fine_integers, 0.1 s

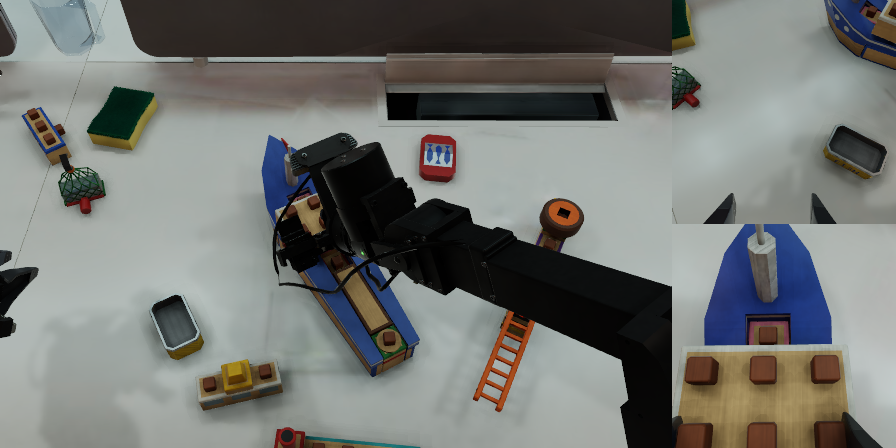R 437 16 98, 62 35 -70, 50 -87 0, 77. L 305 322 188, 67 -37 -64, -48 -88 0, 35. Camera -3 -8 719, 57 2 -82, 3 -100 0
43718,1599,9767,-26380,-7061,-11016,7734,30525,32189,18813,25863,-6680,12128,3514

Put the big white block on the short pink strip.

43061,1225,7822,-26862,-7251,-10262,3662,30521,32185,18806,25861,-6682,12129,3616
